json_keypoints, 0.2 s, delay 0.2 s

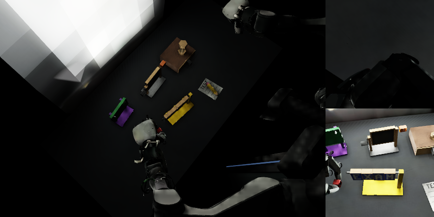R 410 -369 191, 9 18 -98, 89 -46 0, 30, tips -48 -100 66, -48 -44 71, -30 -74 2, -42 -74 -12, -52 -71 -29. L 370 194 73, -16 -58 -80, 97 -22 -3, 18, tips 11 -91 76, 12 -46 77, 18 -73 14, 36 -72 6, 55 -70 -2. Camera 239 317 1011, 19 -21 -96, -76 -65 0
{"right": {"points": [398.5, -391.0, 308.4, 387.5, -357.9, 190.9, 432.2, -380.8, 191.0], "thumb": [-48.0, -99.8, 65.9], "index": [-48.1, -43.8, 70.7], "middle": [-29.9, -74.4, 2.2], "ring": [-41.6, -73.6, -11.5], "little": [-52.2, -71.3, -29.4]}, "left": {"points": [389.0, 263.6, 169.5, 388.5, 190.3, 72.7, 351.9, 198.7, 73.9], "thumb": [11.4, -91.2, 76.3], "index": [11.7, -46.3, 77.3], "middle": [18.4, -73.0, 14.5], "ring": [36.4, -72.3, 5.6], "little": [55.3, -70.4, -1.8]}}

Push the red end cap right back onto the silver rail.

{"right": {"points": [398.4, -390.9, 308.1, 385.1, -356.5, 190.7, 434.3, -381.7, 190.7], "thumb": [-48.0, -99.3, 65.9], "index": [-48.1, -44.4, 70.5]}, "left": {"points": [396.7, 262.5, 214.6, 398.3, 192.7, 116.5, 378.5, 195.3, 116.3]}}
